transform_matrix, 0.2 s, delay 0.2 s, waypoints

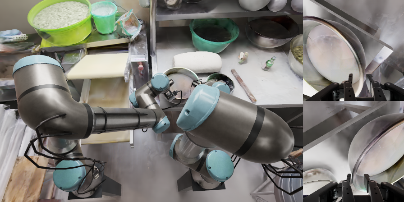R 463 -336 130, 64 0 -77, 41 85 34, 33. L 463 -123 126, 48 -13 -87, -41 84 -36, 33. Camera -115 -24 943, 52 -2 -85, -6 -100 -1
right matrix: -0.651 0.412 0.637 0.463 0.532 0.847 -0.004 -0.336 -0.541 0.337 -0.770 0.130; gripper: 0.033
left matrix: -0.778 -0.408 0.478 0.463 -0.524 0.841 -0.135 -0.123 -0.347 -0.355 -0.868 0.126; gripper: 0.033

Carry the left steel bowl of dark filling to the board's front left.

right matrix: -0.653 0.412 0.636 0.433 0.533 0.846 -0.001 -0.334 -0.538 0.338 -0.772 0.210
left matrix: -0.774 -0.414 0.480 0.438 -0.528 0.840 -0.126 -0.117 -0.351 -0.350 -0.868 0.211
